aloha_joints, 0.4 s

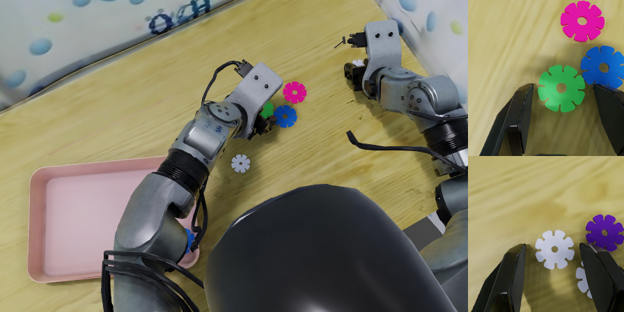R joints -30 -39 -5 13 55 54 -19, 334 -303 12, 62 -18 -77, -30 -95 -2, 41. L joints -76 8 -64 43 -44 38 -19, 330 -106 12, 24 -59 -77, -92 -38 1, 51. Camera 87 48 713, 25 -11 -96, -39 -92 0
[-1.326, 0.135, -1.123, 0.751, -0.771, 0.663, -0.328, 0.62, -0.517, -0.677, -0.087, 0.220, 0.965, 0.934, -0.324, 0.50]

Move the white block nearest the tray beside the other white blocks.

[-1.339, 0.192, -1.108, 0.624, -0.795, 0.752, -0.307, 0.63, -0.500, -0.687, -0.116, 0.128, 1.010, 1.018, -0.379, 0.51]
